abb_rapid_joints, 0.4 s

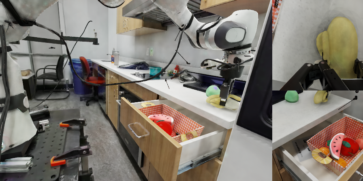R joints -12 54 5 -64 -1 123 56, 787 -107 27, 9 4 -99, 90 43 10, 43. Camera 214 -469 213, 37 89 -28, 93 -37 6
MoveAbsJ [-11.8,53.5,4.9,-63.8,-0.7,122.8,55.9], vmax, fine, tool0;
g_MoveTo 43.0;

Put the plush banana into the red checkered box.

MoveAbsJ [-12.0,49.1,5.1,-66.7,-0.5,121.3,55.5], vmax, fine, tool0;
g_MoveTo 2.5;
